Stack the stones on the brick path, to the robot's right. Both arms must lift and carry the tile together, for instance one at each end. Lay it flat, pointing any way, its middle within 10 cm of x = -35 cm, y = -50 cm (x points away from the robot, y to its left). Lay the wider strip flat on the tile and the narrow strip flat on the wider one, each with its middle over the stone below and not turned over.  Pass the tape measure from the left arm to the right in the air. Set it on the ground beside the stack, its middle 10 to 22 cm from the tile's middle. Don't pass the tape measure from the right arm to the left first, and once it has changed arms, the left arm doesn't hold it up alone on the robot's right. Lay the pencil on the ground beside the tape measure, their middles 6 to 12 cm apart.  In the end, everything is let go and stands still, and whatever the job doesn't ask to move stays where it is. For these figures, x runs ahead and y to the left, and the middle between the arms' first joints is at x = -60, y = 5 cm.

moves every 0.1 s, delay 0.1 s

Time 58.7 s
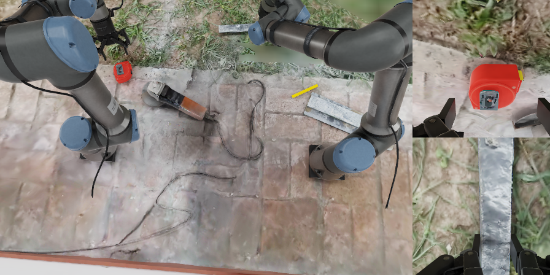C578 R564774439499599512508512401033 L409761390513587452596500528087

R499481500
R499487501
R499493500
R499497500
R499498500
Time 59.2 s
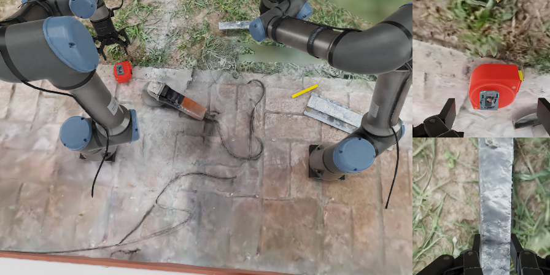C578 R564770439499599512508512401033 L409761390513587452596500528087

R499498500
R499498500
R500498500
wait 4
R505497498
R520490493500502500490
R543480485499504499490
R566472474498507499490
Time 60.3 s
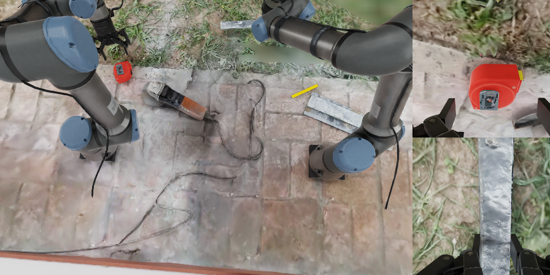C578 R570767437499599512506512401033 L409761390513587452596500528087

R584467461498509499490
R597467447498510500490
R605470433497511500490
R607476420497512501490
R604484408497513501490
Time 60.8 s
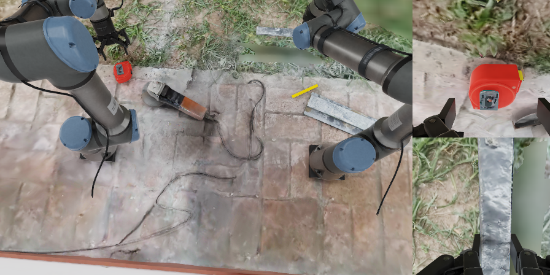C578 R617752405501600507488507401033 L409761390513587452596500528087

R597495398497513501490
R587506393496512500490
R574516392497512500490
R561524396497512501490
R547530405498511501490
